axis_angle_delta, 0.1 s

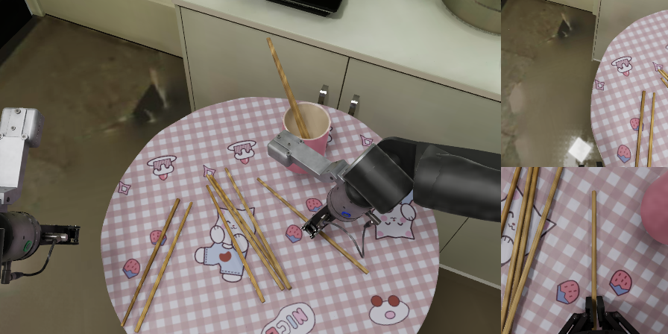R 473 -122 11, 23 15 -96, 53 -85 -1, 5. L 490 271 131, 40 -12 -91, -27 -96 0, 14. Camera 122 73 823, 51 -12 -85, -23 -97 0

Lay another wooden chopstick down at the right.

right position: 0.0 0.0 0.7; rotation: 0.10 -0.72 -0.69 0.1; gripper: 0.0
left position: 0.0 0.0 0.0; gripper: 1.5
